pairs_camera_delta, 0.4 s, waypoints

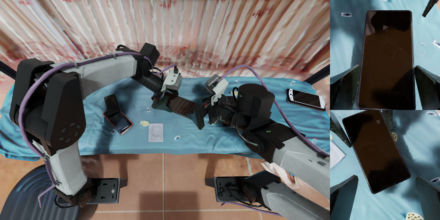R 123 -9 508, -63 -37 68, 71 -61 33, 86. L 35 -36 552, 81 48 33, -35 85 -39, 80. Camera 563, 0 -42 -91

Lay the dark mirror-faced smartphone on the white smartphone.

R: position x=-19 y=-7 z=-14 rotation rx=+3.4 ry=-6.1 rz=-7.8 grip=+1 | L: position x=+17 y=+6 z=-24 rotation rx=-3.0 ry=+7.0 rz=+5.6 grip=-21
